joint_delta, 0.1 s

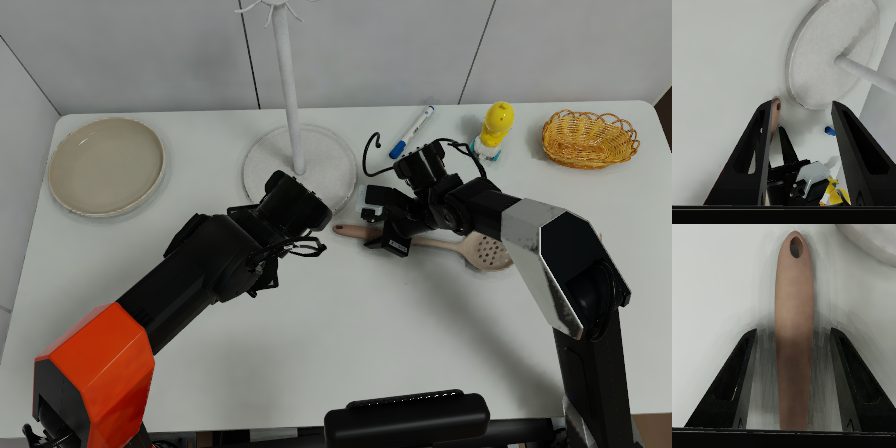R joints 32 130 -86 19 28 -41, 369 -27 14, 12 61 -78, 98 -20 0, 42. L joints -45 104 -98 65 24 -136, 282 150 187, 52 10 -85, 84 10 53, 36. Camera -18 58 854, 44 -2 -90, -3 -100 1

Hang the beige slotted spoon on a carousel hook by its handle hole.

R504507500489496508499 L500500500500500500501
